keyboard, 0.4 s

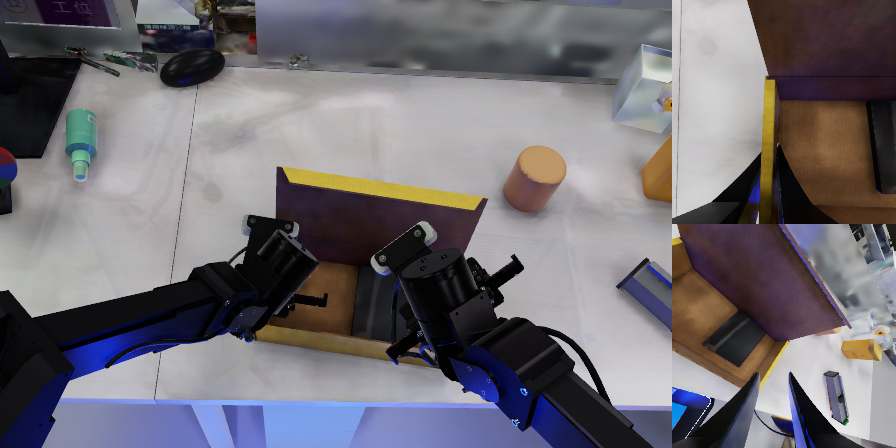R 181 678 318, 11 72 69, 75 -51 42, 31. L -38 821 382, 6 84 55, 99 1 -13, 8. Camera 857, 6 86 51, 100 -7 0

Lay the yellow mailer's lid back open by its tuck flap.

R> a4 r24 w11 i2 q11 l12 L> x8
